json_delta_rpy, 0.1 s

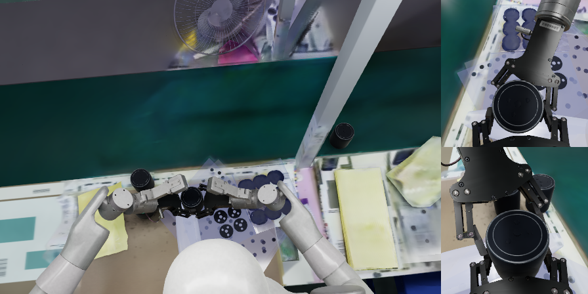R 369 69 100, 16 90 -41, 98 -18 0, 70. L 365 94 135, 19 -68 -71, -96 -27 0, 70. Camera 33 -3 1293, 40 -2 -92, -9 -100 -2

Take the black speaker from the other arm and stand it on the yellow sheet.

{"right": {"grip": 0.82}, "left": {"position": {"x": 0.9, "y": -2.5, "z": -0.2}}}
